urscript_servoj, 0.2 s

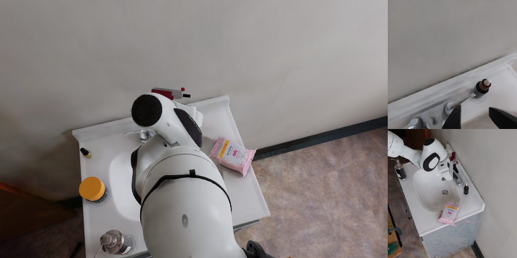R joints -10 5 1 -132 -34 163 93, 614 -93 162, 42 -22 -88, -46 -89 1, 43. Camera 179 -40 894, 45 -12 -89, -30 -95 -2
servoj([-0.1763, 0.0843, 0.0114, -2.3025, -0.5969, 2.8515, 1.6269])
rq_move(126)

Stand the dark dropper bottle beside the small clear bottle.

servoj([-0.2110, 0.1982, -0.0404, -2.2027, -0.6210, 2.8836, 1.6659])
rq_move(123)
